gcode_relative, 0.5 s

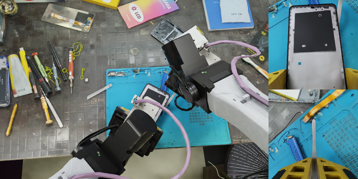R 328 -132 71, 38 -9 -92, -60 -78 -18, 6. L 235 -10 50, 53 -35 -77, -57 -82 -1, 73. Camera 99 15 699, 33 -2 -94, -7 -100 0

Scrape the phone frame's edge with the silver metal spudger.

T1 G91 G1 X1.3 Y-1.2 Z-0.5 A0.0 B0.0 C0.0 S0.0
T2 G91 G1 X-0.9 Y-0.1 Z0.4 A0.0 B0.3 C-1.1 S32.0
